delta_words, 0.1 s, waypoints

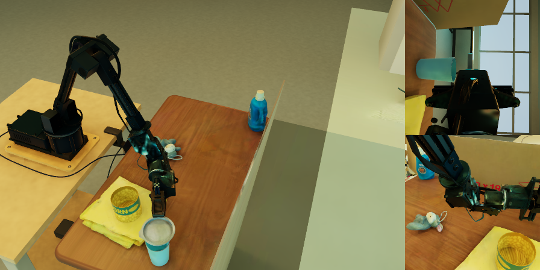R -86 629 467, 11 4 -99, 2 -100 -4, 2. Camera 730, 0 67 74, 100 0 0

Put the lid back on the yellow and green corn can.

R left 2 up 3 tipright 1 close 2
